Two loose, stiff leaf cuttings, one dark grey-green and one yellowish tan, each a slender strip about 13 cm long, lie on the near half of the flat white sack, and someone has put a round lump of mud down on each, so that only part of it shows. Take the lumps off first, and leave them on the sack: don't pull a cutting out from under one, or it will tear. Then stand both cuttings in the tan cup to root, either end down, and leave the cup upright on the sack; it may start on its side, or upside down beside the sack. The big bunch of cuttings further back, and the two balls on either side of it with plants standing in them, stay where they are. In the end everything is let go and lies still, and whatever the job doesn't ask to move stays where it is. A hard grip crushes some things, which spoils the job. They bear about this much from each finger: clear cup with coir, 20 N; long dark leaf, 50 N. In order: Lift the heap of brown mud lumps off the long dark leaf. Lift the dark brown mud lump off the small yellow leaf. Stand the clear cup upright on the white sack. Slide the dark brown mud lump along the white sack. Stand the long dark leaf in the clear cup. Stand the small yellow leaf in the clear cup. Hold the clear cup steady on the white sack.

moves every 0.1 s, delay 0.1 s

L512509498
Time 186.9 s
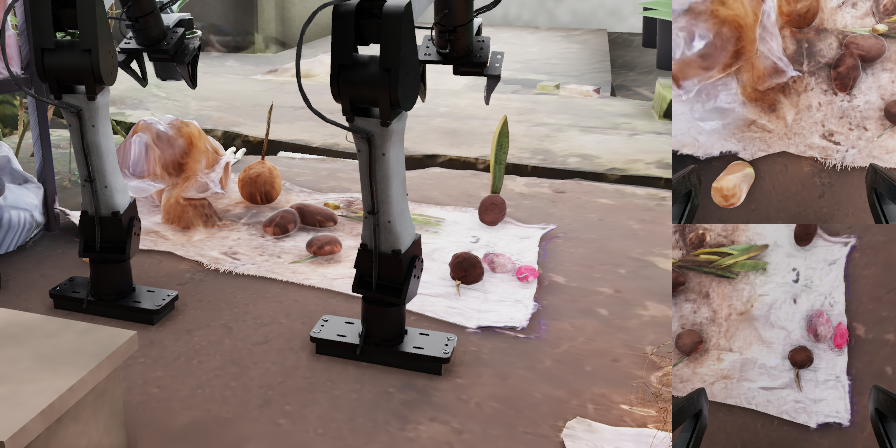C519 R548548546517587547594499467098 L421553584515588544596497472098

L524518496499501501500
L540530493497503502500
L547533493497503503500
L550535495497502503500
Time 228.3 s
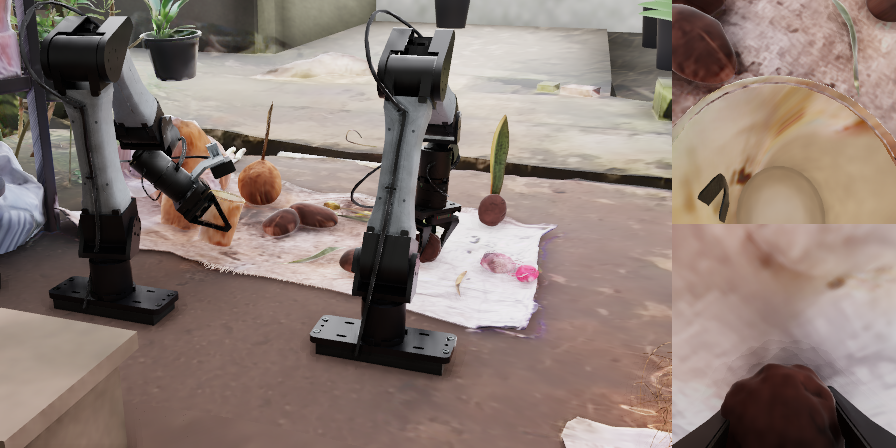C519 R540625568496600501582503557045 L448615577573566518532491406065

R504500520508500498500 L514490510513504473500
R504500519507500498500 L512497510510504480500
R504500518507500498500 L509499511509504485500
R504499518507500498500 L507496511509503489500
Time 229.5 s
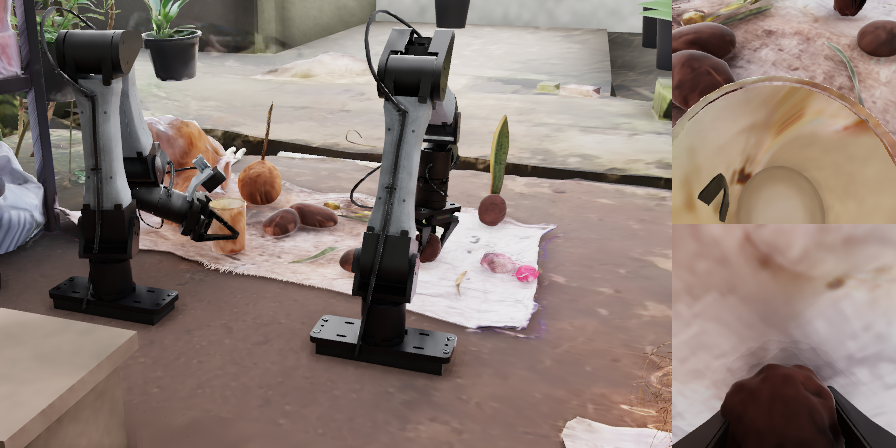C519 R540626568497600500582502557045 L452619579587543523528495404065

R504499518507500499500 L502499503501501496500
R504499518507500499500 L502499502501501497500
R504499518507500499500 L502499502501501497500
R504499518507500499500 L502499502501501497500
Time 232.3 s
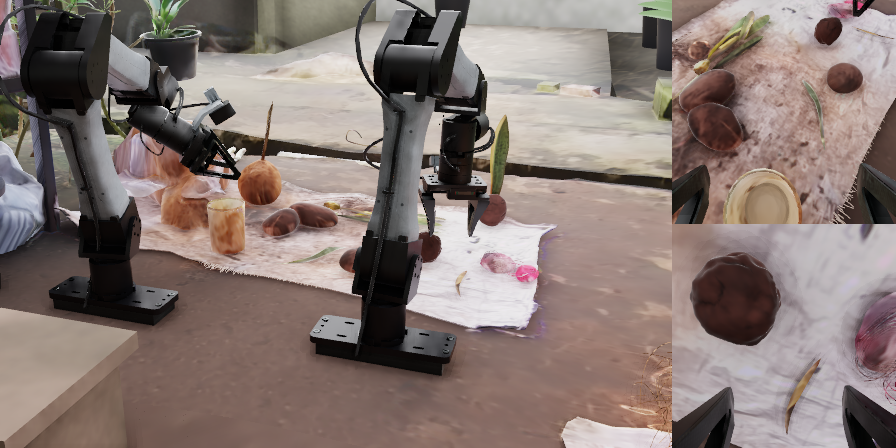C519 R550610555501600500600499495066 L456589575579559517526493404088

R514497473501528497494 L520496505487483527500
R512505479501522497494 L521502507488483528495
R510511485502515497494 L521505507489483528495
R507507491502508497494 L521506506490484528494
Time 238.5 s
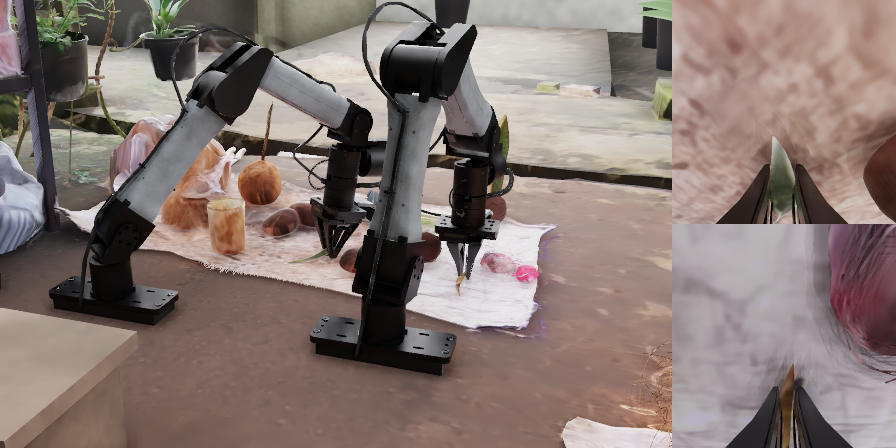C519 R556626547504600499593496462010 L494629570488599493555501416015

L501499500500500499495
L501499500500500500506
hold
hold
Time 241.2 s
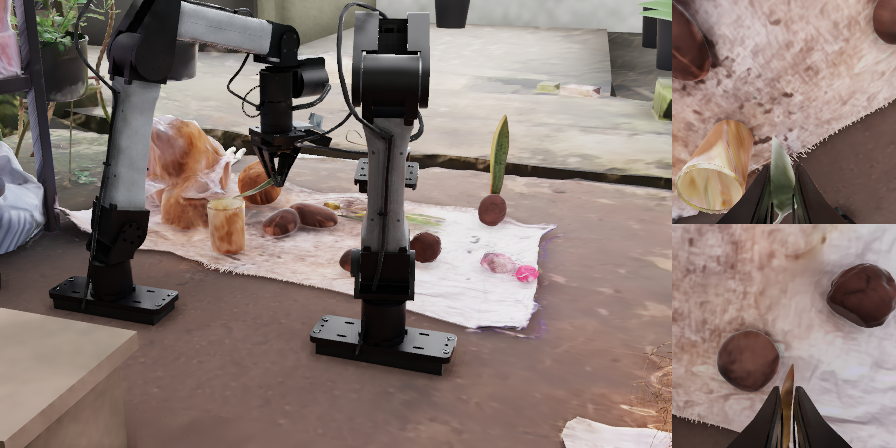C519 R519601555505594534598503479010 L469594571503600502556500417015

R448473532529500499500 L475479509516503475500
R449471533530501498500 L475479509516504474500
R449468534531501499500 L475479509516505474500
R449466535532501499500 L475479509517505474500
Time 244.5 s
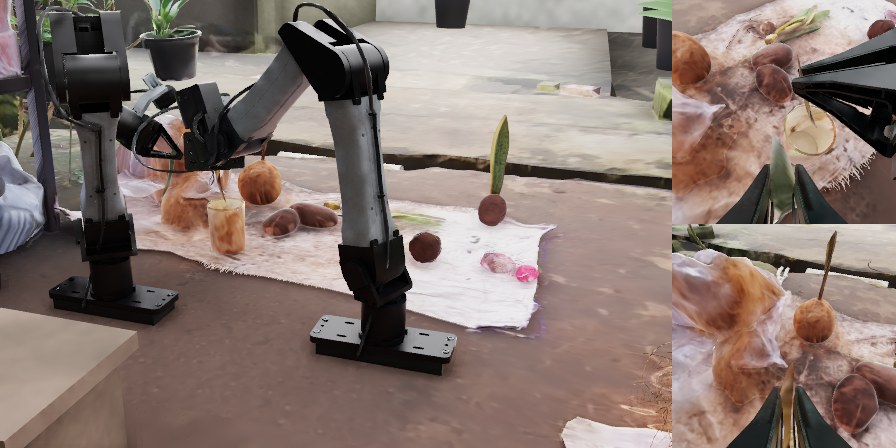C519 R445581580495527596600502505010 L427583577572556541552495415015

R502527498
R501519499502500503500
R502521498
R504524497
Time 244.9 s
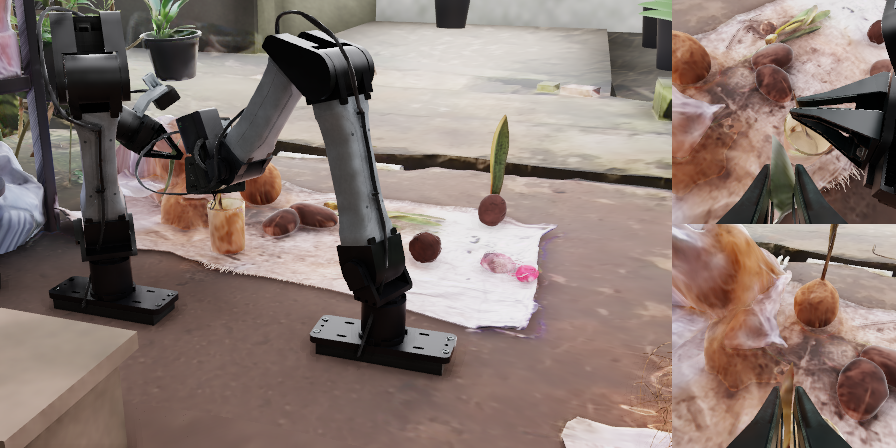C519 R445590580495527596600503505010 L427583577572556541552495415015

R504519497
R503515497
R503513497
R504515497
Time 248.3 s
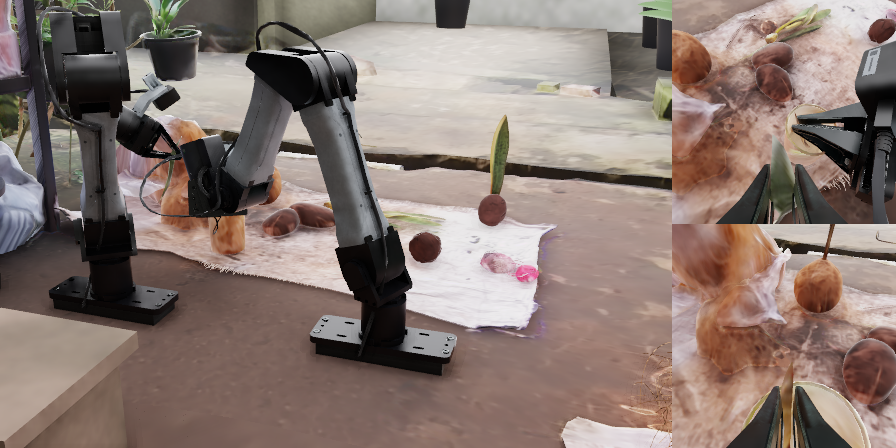C519 R445600579494526596600504505012 L427583577572556541552495415015

R501502499499500499512
R500502499
R499502499
R499502500
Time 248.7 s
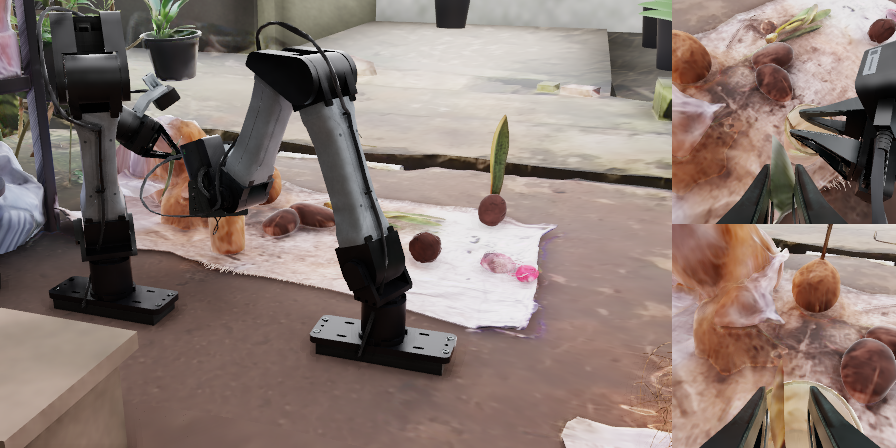C519 R446600579495526596600504504026 L427583577572556541552495415015

R502494490 L511494499501501498500
R504487480 L522488499503501496500
R513481469496499499500 L538480498505500492500
R520475465494500500500 L546474500506499489500
R528471467492501501508 L547473503506497486500
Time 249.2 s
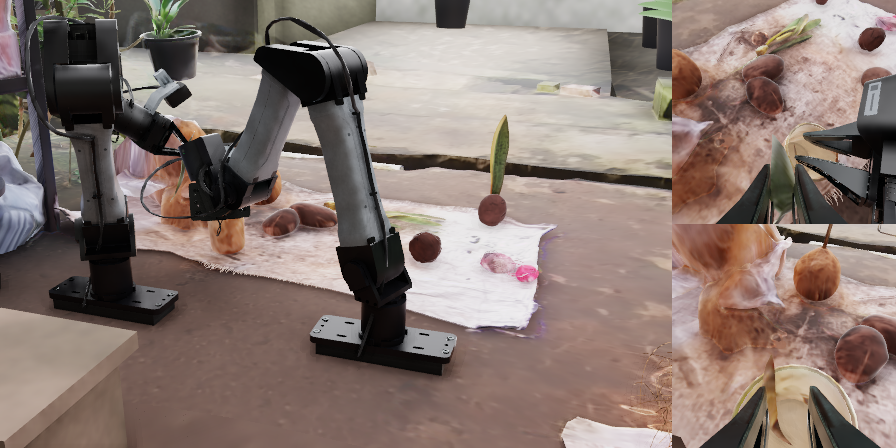C519 R448600572494533594600499507026 L436580575575553540549497413015

R529468469492501504508 L544473508505496486500
R532474469490500504517 L532485512503494489500
R533482468488499504514 L521493515502493492500
R534488469486498503525 L508497516502492495500
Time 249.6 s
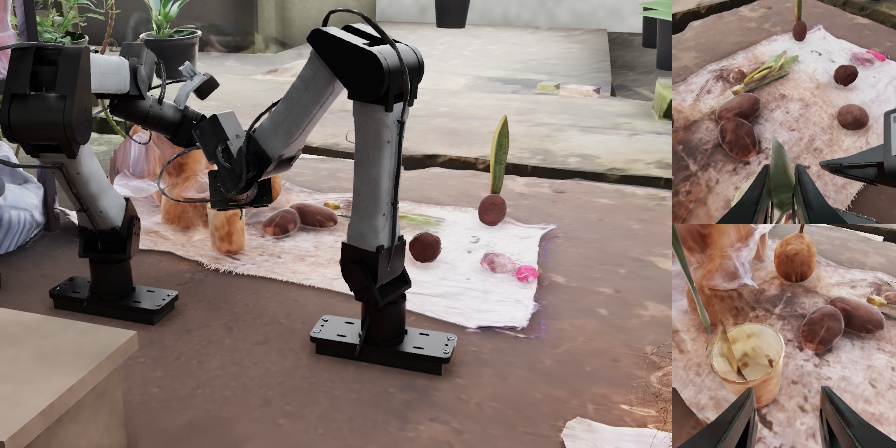C519 R459593561495543590600498506043 L451576572581543539546494411015

R534489470486498503519 L502495515503493498500
R529491477489499503524 L499491513504495499500
R522492481492499503515 L500492509505498499500
R510493489496499504507 L500493507504498500500
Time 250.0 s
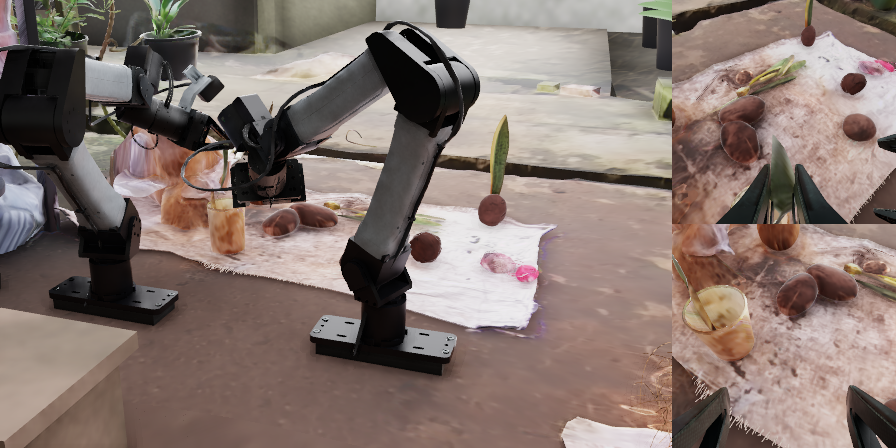C519 R471592552495556583600497507075 L452577575580542543550492414015

R501492496500499505500 L500493506504499500500
R495488502503499506500 L500495505503499500500
R493485506505500507500 L500496504
R492482507506500508500 L500497502
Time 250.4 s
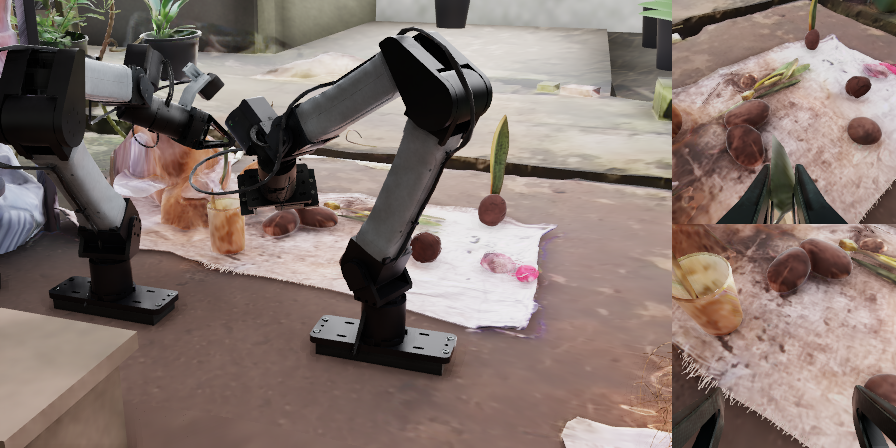C519 R475594548497562579600495508079 L452576576580541545552494415015

R491481508506500509500 L500498501
R491482508506500508500
R492484507505500507500
R493488506504500505500
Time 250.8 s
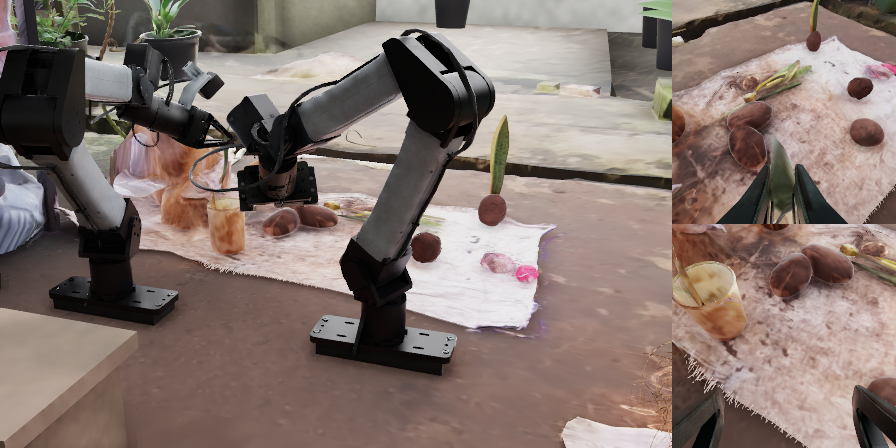C519 R474592549495560580600498508079 L452575576579540546552495415015

R495491505503500504500
R497493503502500502500
R498495502
R499496501
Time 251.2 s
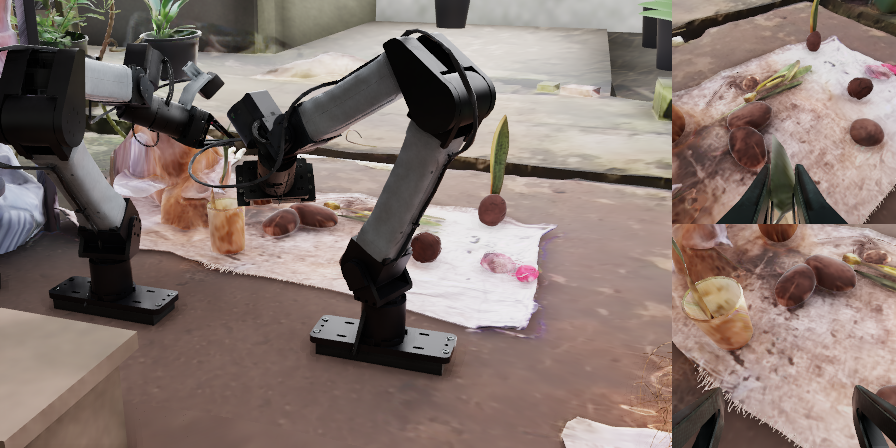C519 R473591550493558581600501508079 L452575576579540546552495415015

R499498500
hold
hold
hold
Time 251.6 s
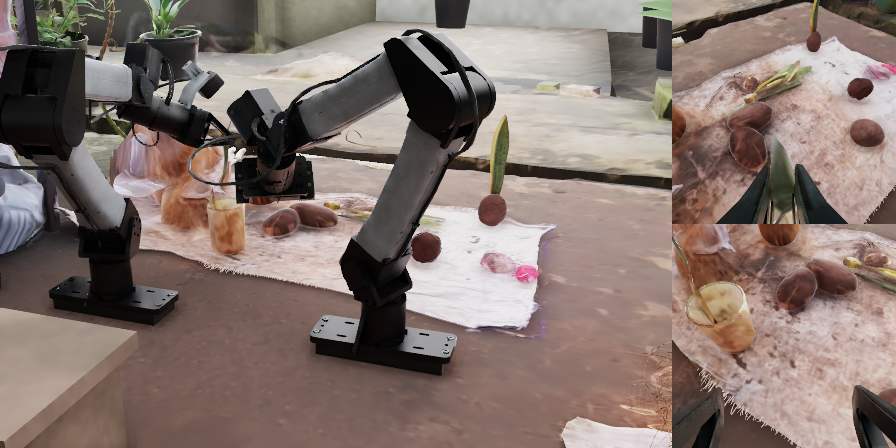C519 R473590550492557582600502508079 L452575577579540546552495415015

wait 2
L499508499503500494500
L497516499507500488500
L499525497509501484500
L500525498510502483500
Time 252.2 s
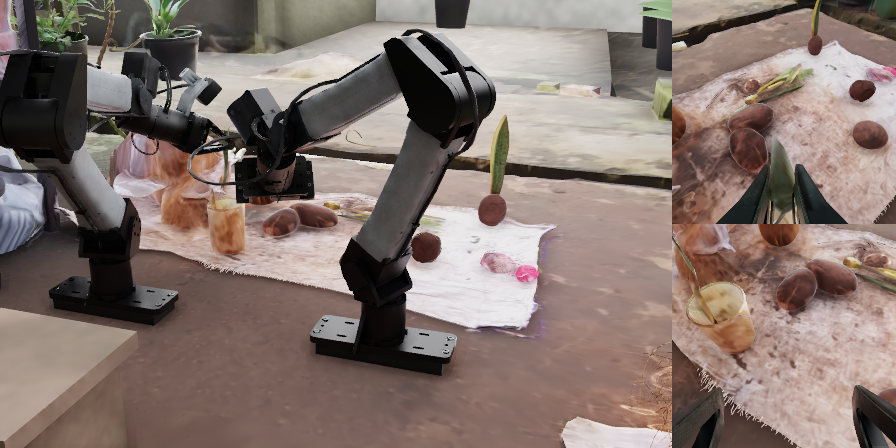C519 R473590550492557582600502508079 L451579576581535547553494415015

L503519500511503487500
L503515501510503491500
L503507501509503495500
L502509500507502497500
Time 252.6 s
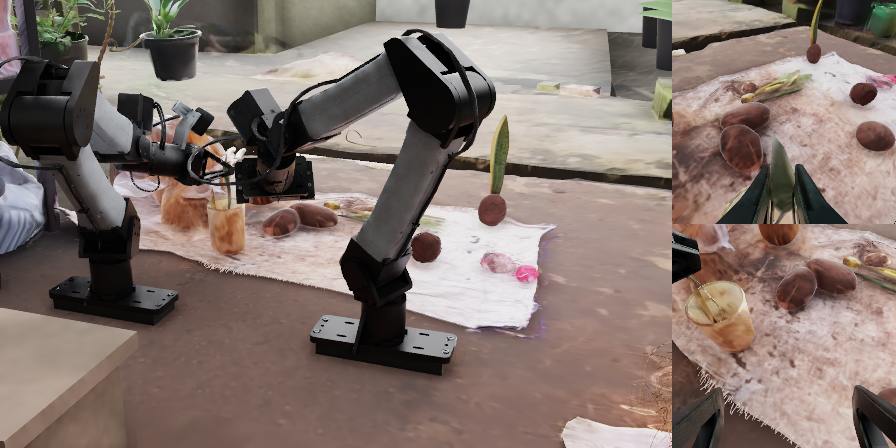C519 R473590550492557582600501508079 L451589576584525548552492415015

L501511499505501497500
L501515497504501498500
L501515496503501498500
L501509497503501499500
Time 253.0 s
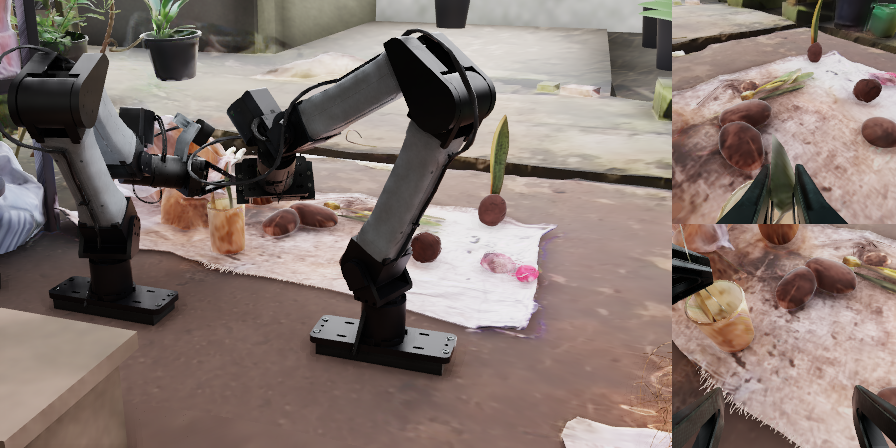C519 R473590550493557581600501508079 L452594577584522549551493414015

L501506497503501499500
L501507496503501499500
L500511495
L500513494
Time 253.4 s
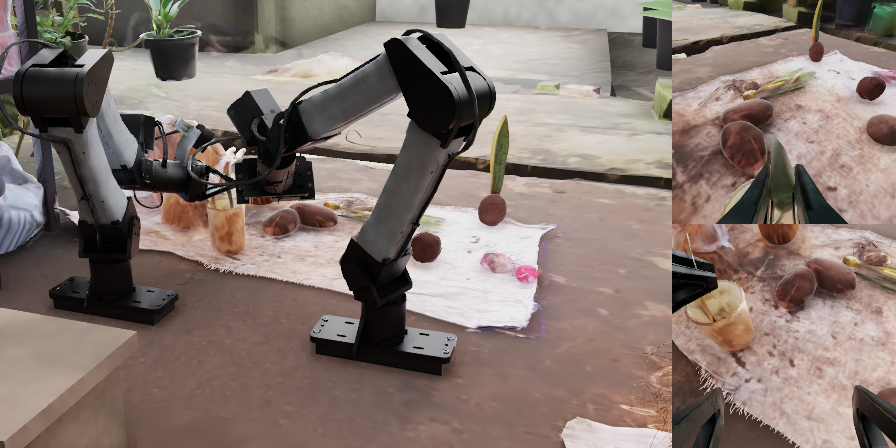C519 R473590550493557581600501508079 L452596578584521549551495414015

L501511494
L501508495
L501505494
L500503495
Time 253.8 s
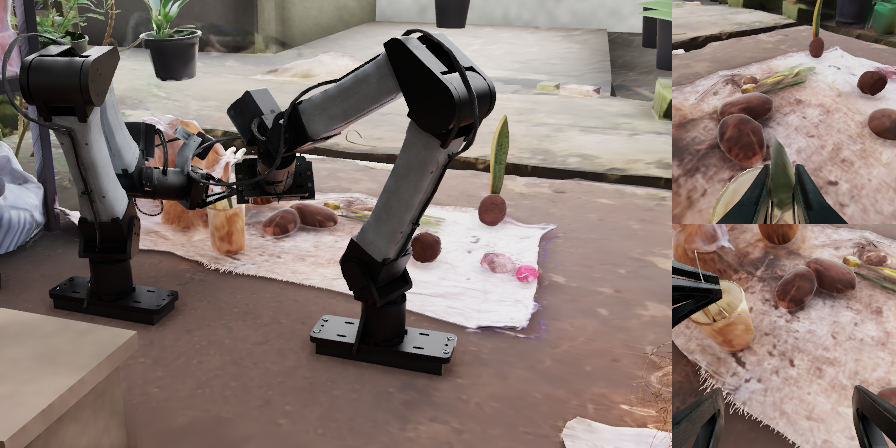C519 R473590550493557581600501508079 L452598578584521549551495414015

L500503494
L501505493
L501505493
L501504494
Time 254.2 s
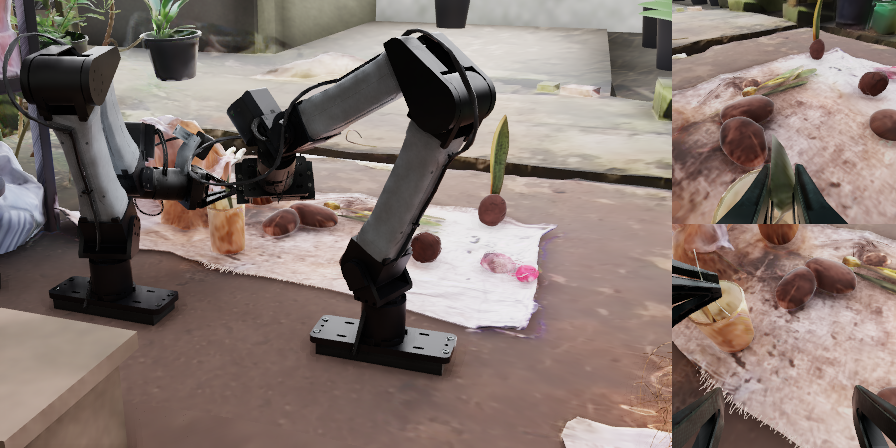C519 R473590550493557582600501508079 L452598577584520550551496414015

L500502497
L500501498
hold
hold
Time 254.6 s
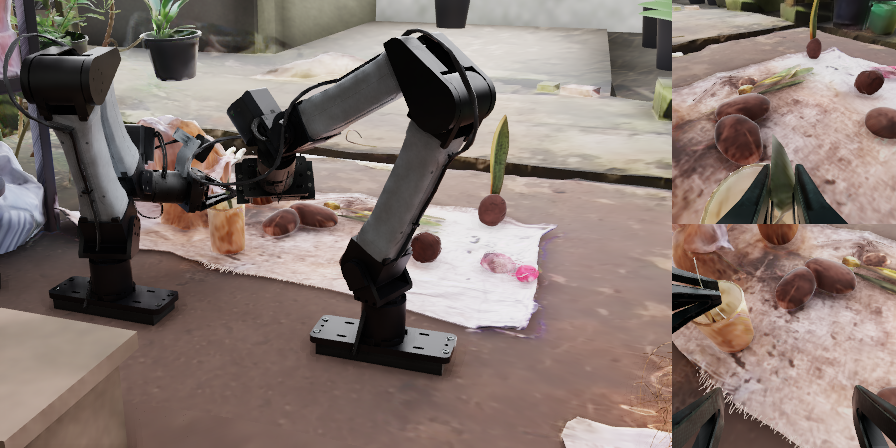C519 R473590550493557582600501508079 L452599576585520549550495414015

hold
hold
L500501500499500500514
L500501500499500500512
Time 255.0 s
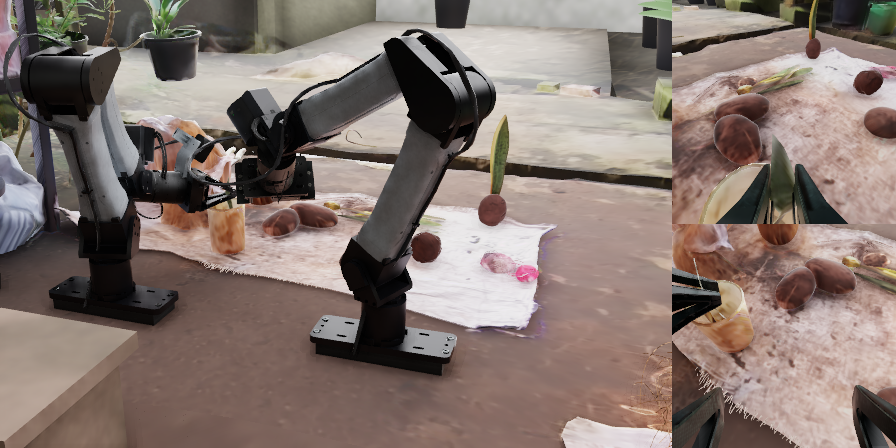C519 R473590550493557582600501508079 L452599576585520548550495414017

L500500500499500500508
hold
hold
hold
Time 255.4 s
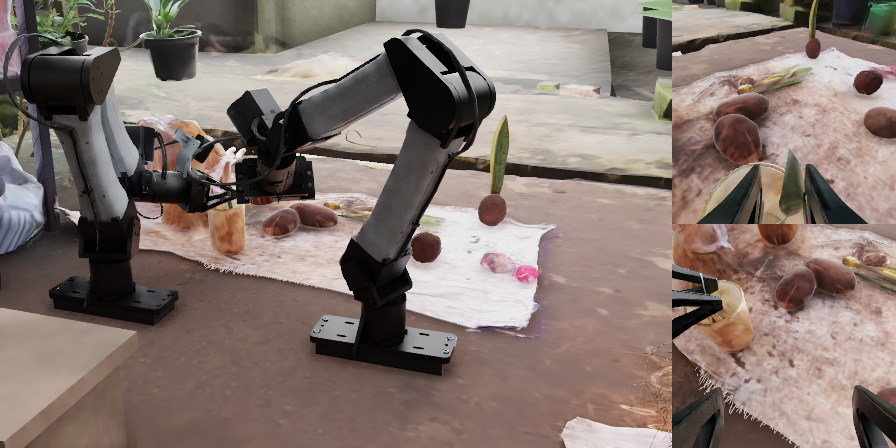C519 R473590550493557582600501508079 L452599576585520548550495414027

L496496498499500502500
L492492496498500504500
L489488495498501506500
L489489493496502508500
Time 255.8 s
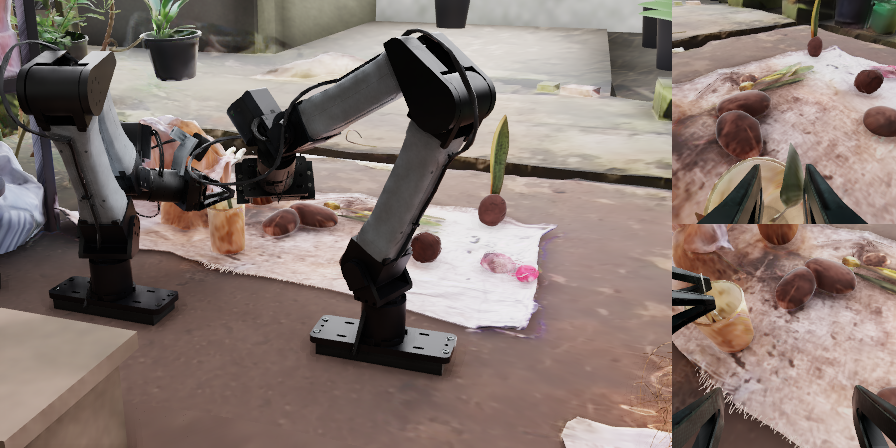C519 R473590550493557582600501508079 L450597576584521550552495415027

L490494490491502510500
L491495487488502512500
L491492485487502514500
L489490485487502516500
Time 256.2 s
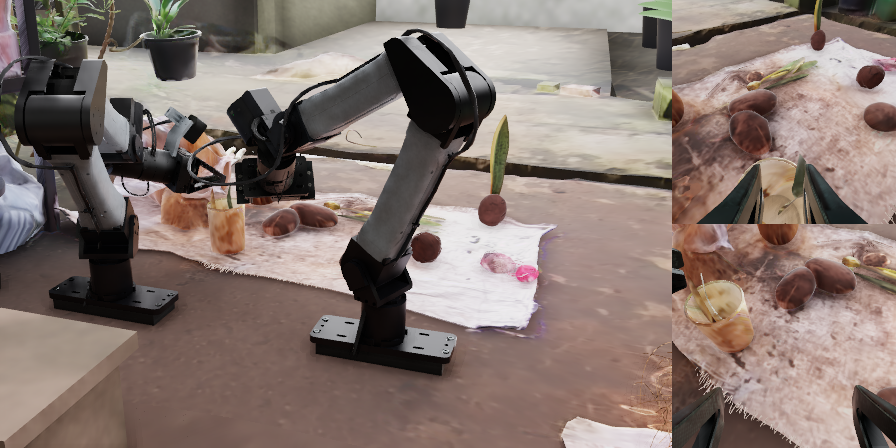C519 R473590550493557582600501508079 L446591575582530549552497414027

L488489485486501518512
L488488485485500520512
L489488485484500521527
L489488485484500521521
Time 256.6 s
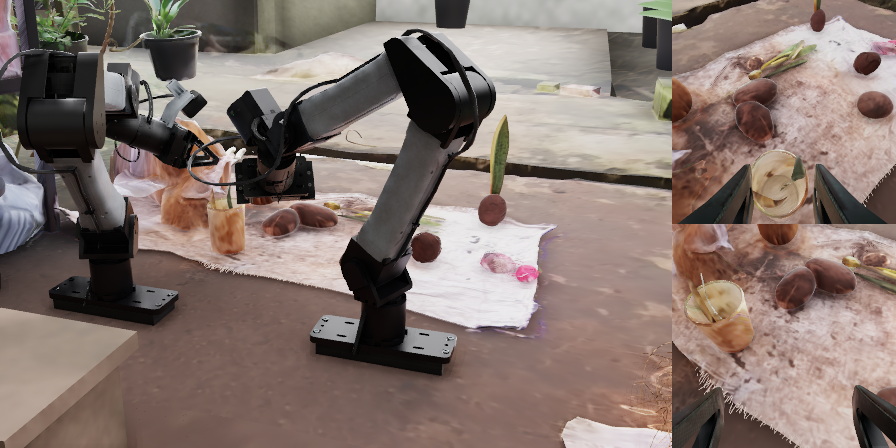C519 R473590550493557582600501508079 L443582574576545546552499415043

L491488485484500520531
L491486485486500519521
L493493487489500514511
L493501489493500509500
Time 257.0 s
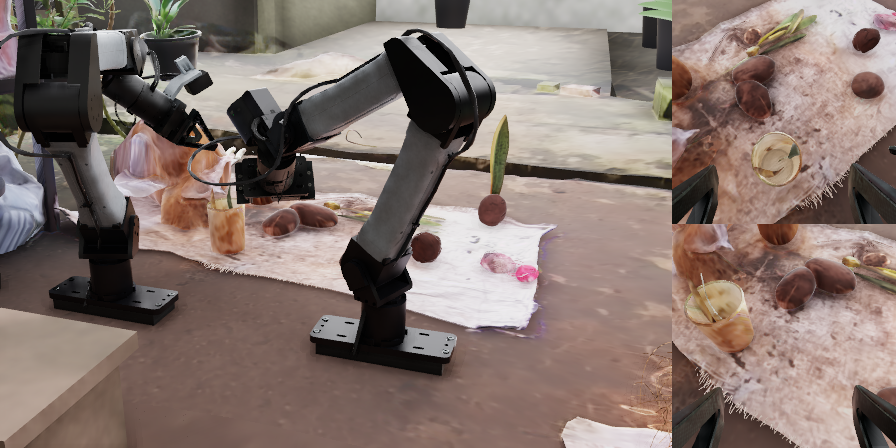C519 R473590550493557582600501508079 L441575572568562539552497415078

L495507491494500506500
L497506494496501505500
L498504497498501504500
L498501498500501503500
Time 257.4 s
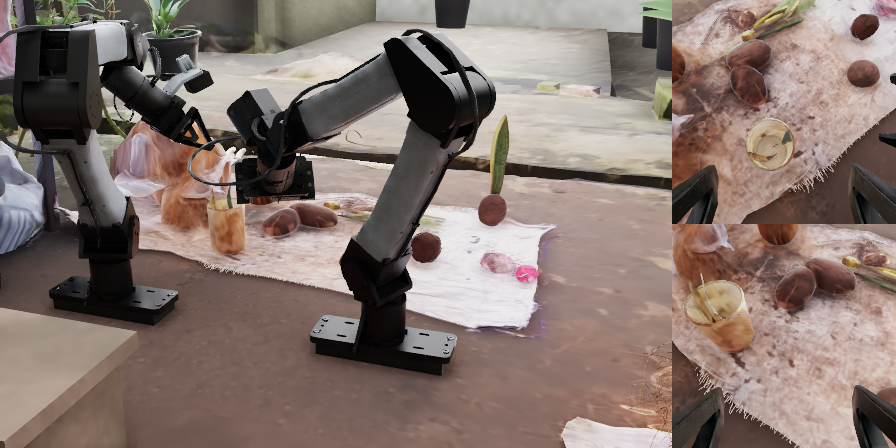C519 R473590550493557582600501508079 L440576570565567536553494416078

hold
L500498500
L500498501
hold
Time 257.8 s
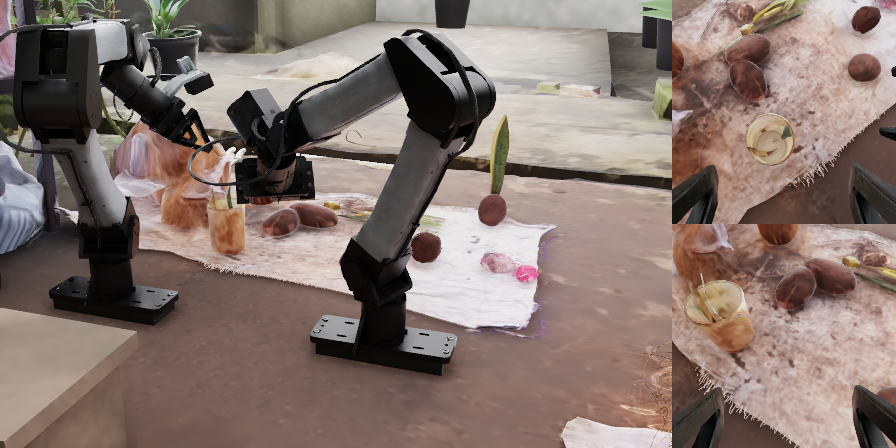C519 R473590550493557582600501508079 L439576569563569535553495415078

hold
hold
hold
hold
